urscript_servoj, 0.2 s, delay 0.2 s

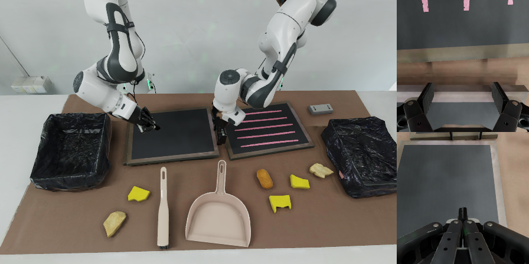R joints -58 -1 64 -127 46 119 -116, 501 -214 136, -7 61 -79, 99 10 -1, 0. L joints 5 22 -48 -116 20 133 -146, 483 47 37, 2 -6 -100, 99 11 1, 81. Camera 1092 -55 889, -60 1 -80, 2 100 0
servoj([-1.0194, -0.0247, 1.1150, -2.2232, 0.7991, 2.0765, -2.0194]) # right
rq_move(254) # right
servoj([0.0943, 0.3826, -0.8422, -2.0293, 0.3482, 2.3202, -2.5472]) # left
rq_move(20) # left

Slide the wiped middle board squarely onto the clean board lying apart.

rq_move(255) # right
servoj([0.0804, 0.3822, -0.8124, -2.0108, 0.3704, 2.2672, -2.5530]) # left
rq_move(21) # left
